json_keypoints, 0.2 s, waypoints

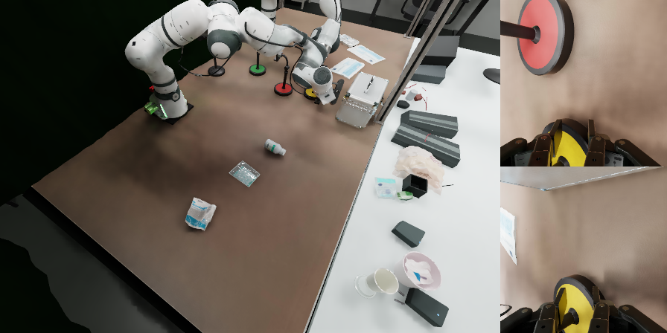R 642 -11 39, -6 69 -72, 8 -72 -69, 33. L 534 48 28, -2 -62 -79, -1 79 -62, 32. Camera 816 -1084 765, -29 49 -82, 85 52 1
{"right": {"points": [649.1, -93.5, 126.0, 640.3, 8.4, 57.8, 644.6, -29.6, 21.1]}, "left": {"points": [536.5, 121.7, 122.7, 533.8, 68.3, 12.1, 534.6, 27.0, 44.4]}}

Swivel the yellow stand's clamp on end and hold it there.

{"right": {"points": [665.3, -99.1, 131.0, 653.0, 1.6, 61.6, 657.1, -36.3, 25.8]}, "left": {"points": [523.2, 129.6, 132.8, 522.3, 76.1, 22.3, 522.8, 35.3, 54.3]}}
